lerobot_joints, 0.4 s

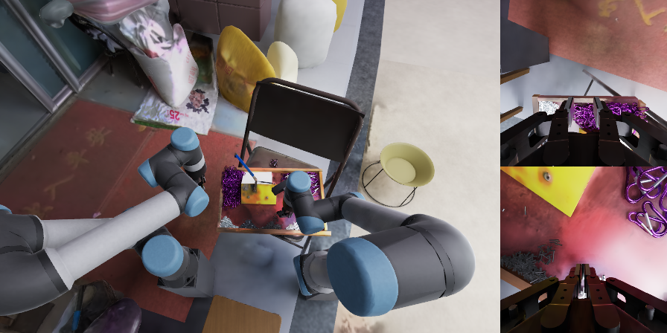R joints -166 -99 154 -145 -90 -20, 217 -119 33, 0 0 -100, 55 -84 0, 4. L joints -223 -119 140 -111 -90 -134, 281 229 172, 0 0 -100, 100 2 0, 26. Camera -176 13 1062, 52 3 -86, 2 -100 -2
{"right_j1.pos": -166.4, "right_j2.pos": -98.9, "right_j3.pos": 154.4, "right_j4.pos": -145.5, "right_j5.pos": -89.9, "right_j6.pos": -19.5, "right_grip.pos": 5, "left_j1.pos": -223.1, "left_j2.pos": -119.2, "left_j3.pos": 139.6, "left_j4.pos": -110.5, "left_j5.pos": -90.1, "left_j6.pos": -134.1, "left_grip.pos": 30}

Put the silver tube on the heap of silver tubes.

{"right_j1.pos": -168.7, "right_j2.pos": -106.8, "right_j3.pos": 156.0, "right_j4.pos": -139.3, "right_j5.pos": -89.9, "right_j6.pos": -21.7, "right_grip.pos": 0, "left_j1.pos": -223.1, "left_j2.pos": -119.2, "left_j3.pos": 139.6, "left_j4.pos": -110.5, "left_j5.pos": -90.1, "left_j6.pos": -134.1, "left_grip.pos": 30}
